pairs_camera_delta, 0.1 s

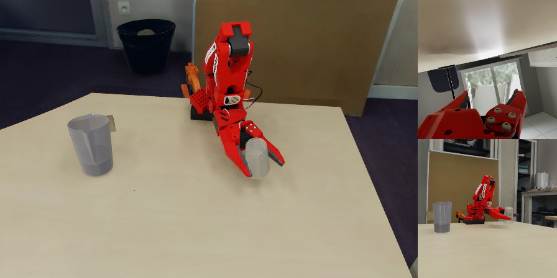R 86 50 629, 25 77 -59, 96 -27 6, 47. Camera 483, 3 -78 -63

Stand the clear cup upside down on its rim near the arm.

position x=-25 y=-1 z=-4 rotation rx=+0.3 ry=+1.2 rz=+5.5 grip=-25
